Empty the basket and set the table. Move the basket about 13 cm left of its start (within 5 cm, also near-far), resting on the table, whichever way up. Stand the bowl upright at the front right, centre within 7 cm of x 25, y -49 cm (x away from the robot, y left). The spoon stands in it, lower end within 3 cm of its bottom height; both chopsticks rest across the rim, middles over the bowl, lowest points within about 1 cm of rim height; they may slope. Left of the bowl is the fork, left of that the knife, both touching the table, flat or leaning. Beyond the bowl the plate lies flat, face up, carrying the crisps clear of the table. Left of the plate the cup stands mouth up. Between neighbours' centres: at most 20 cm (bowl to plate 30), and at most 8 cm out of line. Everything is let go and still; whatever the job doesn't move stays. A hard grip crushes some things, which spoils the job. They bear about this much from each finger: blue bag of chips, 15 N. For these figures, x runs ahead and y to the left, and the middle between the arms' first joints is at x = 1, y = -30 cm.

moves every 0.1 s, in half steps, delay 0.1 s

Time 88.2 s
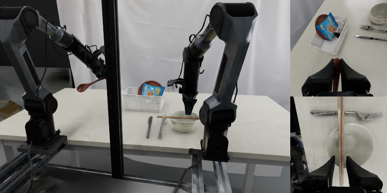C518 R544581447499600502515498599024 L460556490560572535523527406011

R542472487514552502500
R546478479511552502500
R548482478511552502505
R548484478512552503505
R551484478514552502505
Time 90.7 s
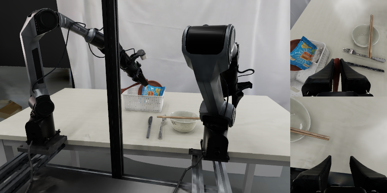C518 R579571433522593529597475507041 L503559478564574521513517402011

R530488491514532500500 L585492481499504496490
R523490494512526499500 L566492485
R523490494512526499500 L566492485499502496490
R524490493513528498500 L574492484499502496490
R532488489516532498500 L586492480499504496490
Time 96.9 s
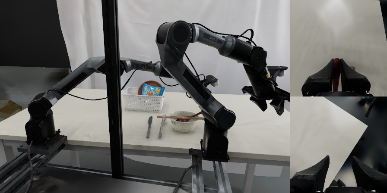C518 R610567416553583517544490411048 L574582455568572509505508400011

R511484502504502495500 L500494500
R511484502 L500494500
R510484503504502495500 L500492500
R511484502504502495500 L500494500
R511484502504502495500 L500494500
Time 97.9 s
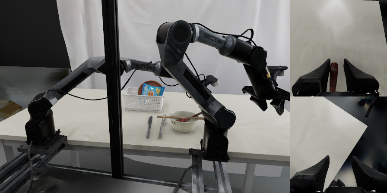C518 R610566416553583517545490411048 L575582455569572509504508400028

R508486501504504495500 L498494501
R508486501504504495500 L498496501
R508486501504502495500 L477476499
R510486500502502496500 L456456497
R508486501 L432442519507500507500
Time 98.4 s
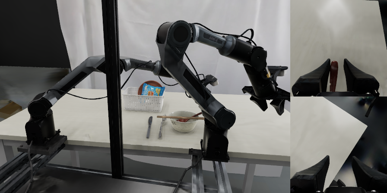C518 R610566416553583517544490411048 L574582454569572508504508400028

R508486501501502494500 L420438543515498511500
R510486503504502495500 L409450572523498518500
R510486500504502495500 L398468598528496522500
R508486501504502495500 L396482612527496525500
R510486503 L395488615526498526500
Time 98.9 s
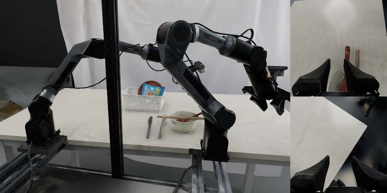C518 R610566416553583517544490411048 L558569463564575517503519402028

R508486501504502495500 L397488613526498526500
R508486501502502496500 L398488612526498526500
R508486501502502496500 L398490612526498526500
R508486501504502495500 L397490611526498526500
R508486501504502495500 L396492612526496526500
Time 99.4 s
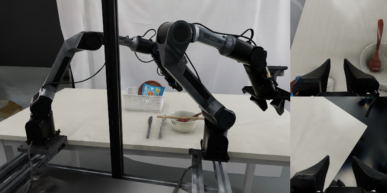C518 R610566416553583517544490411048 L539565486552579531501536407028

R508486501504502495500 L397492611525496524500
R508486501502502496500 L397492611525496524500
R508486501504504495500 L397492611526498526500
R508486501504504495500 L398496612526498526500
R510486500504504495500 L400498614527498527500
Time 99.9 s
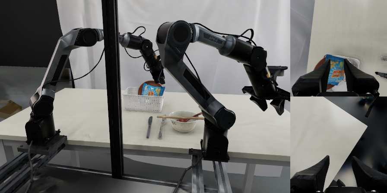C518 R610566416553583517544490411048 L521562509541579545496551414028

R510486500502502496500 L411508613527498527500
R510486500 L423516612529498526500
R508486501 L452516577520498518500
R510486503504502495500 L476514542510500510500
R510486503504502495500 L490506517503500505500
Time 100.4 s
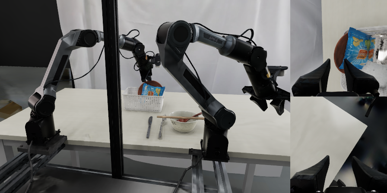C518 R610566416553583517544490411048 L506563528529576558488563424028

R508486501502502496500 L497502507
R508486501 L496504505
R510486500501502494500 L496504505
R510486500501502494500 L496504505
R508486501 L496504505
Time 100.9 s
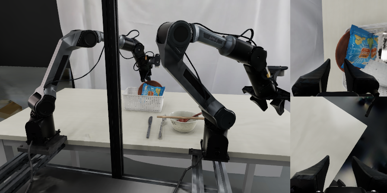C518 R610566416553583517544490411048 L506563529529575559488564424028

R510486503504502495500 L496506505
R510486503504502495500 L495506503
R510486503504502495500 L495506503
R508486501 L497504502
R508486501504502495500 L497504502
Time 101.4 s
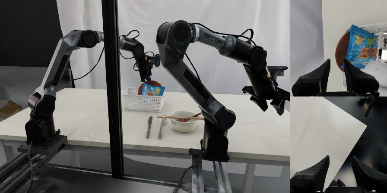C518 R610566416553583516544490411048 L506563530529575559487564424028

R508486501 L501518519501494504500
R510486503 L507532537501490504500
R510486503 L509542543501490504500
R508486501 L506546540498490504500
R508486501 L506542535498494504500
R508486501 L503538532498494501500
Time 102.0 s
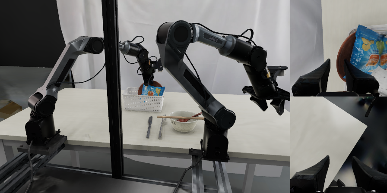C518 R610566416553583517544490411048 L509570536526575561488565425028

R508486501 L496524522
R508486501 L494518512
R508486501 L492516506
R508486501 L491516504
R508486501 L490518503497496502472
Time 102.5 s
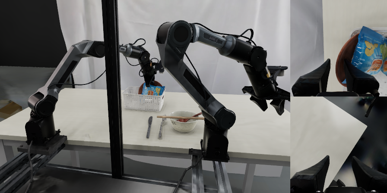C518 R610566416553583517544490411048 L511572539526574562489566425028

R508486501 L490516503497496502472
R508486501 L490512503497496502485
R508488501 L490516503497498502490
R506492501 L488520501495498503491
R503494500 L488522501495498503491
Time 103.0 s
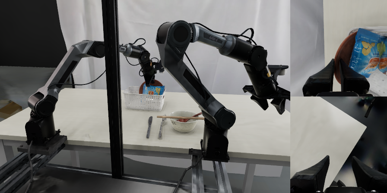C518 R611566416554583517543491410048 L511571539526574562490566425009

R503496500 L488522501495498503492
R503496500 L486496505495498503492
R503496500 L481472508495496503492
R503496500 L480450510
R503496500 L479436508497496502494
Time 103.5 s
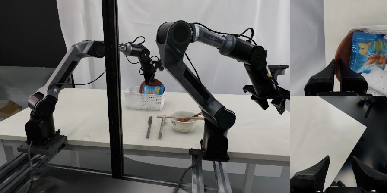C518 R611566416554582517543491410048 L510569540524575561489565425006

R503496500 L481426487498498501494
R503496500 L484422467499500498494
L484418450
L484414440
L492440451
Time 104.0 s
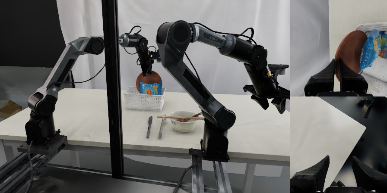C518 R611565416554582517543490410048 L506556538523576561489565424006

L498466467
L498488484
L496496491
L496496491
L496496491
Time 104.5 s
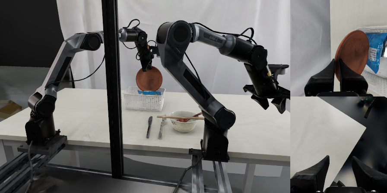C518 R611565416554582517543490410048 L506550533524575561488565425006

L496496491
L496494491
L497494492
L497494492
L497494492
L497494492
L497492492
L503482480493490487495
L508474470489482478495
L516466461485474469495
L522466455483472463495
L525470455479472461495
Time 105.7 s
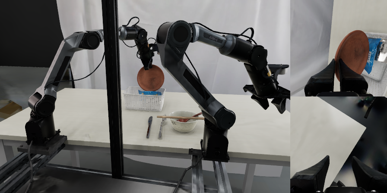C518 R611565416554582517543490410048 L507548530525576560502562421006

L525468460481472460495
L523476464480470462495
L524482465480470462495
L526492464477470465495
L527500466477470465495
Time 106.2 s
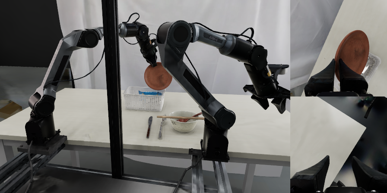C518 R611565416554582517543490410048 L513545523532576556532547418006

L530508466476470466495
L533514467476468466495
L535520470475468469495
L538526470475468469495
L538536470472468471495
